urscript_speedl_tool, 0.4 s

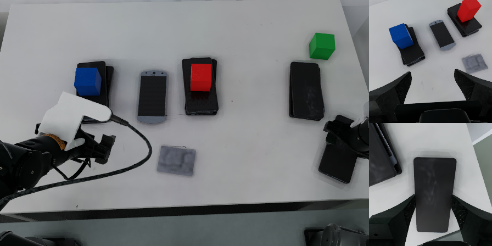R 381 701 246, 6 99 13, 90 0 -44, 73. L -190 610 238, 20 83 53, 94 0 -35, 93. Camera 728, 1 92 40, 100 -1 0

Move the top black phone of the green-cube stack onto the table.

speedl(in_tool([0.000, 0.000, 0.004, 0.00, 0.00, 0.00]), a=5) # right
rq_move(70) # right
speedl(in_tool([0.000, 0.000, 0.000, 0.00, 0.00, 0.00]), a=5) # left
rq_move(0) # left
